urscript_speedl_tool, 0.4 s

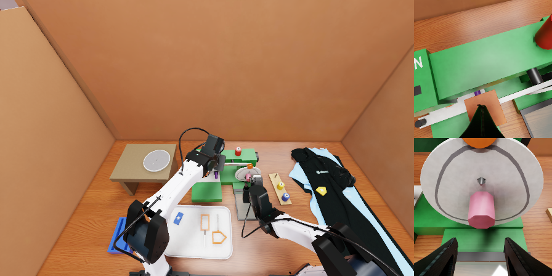R 187 742 402, -1 46 89, 100 0 0, 43. L 23 623 469, 22 77 60, 94 -1 -34, 0. Camera 863, -2 71 70, 100 3 0

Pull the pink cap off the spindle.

speedl(in_tool([0.031, 0.001, 0.062, 0.00, 0.00, 0.00]), a=5) # right
rq_move(131) # right
speedl(in_tool([0.000, 0.000, 0.000, 0.00, 0.00, 0.00]), a=5) # left
rq_move(255) # left
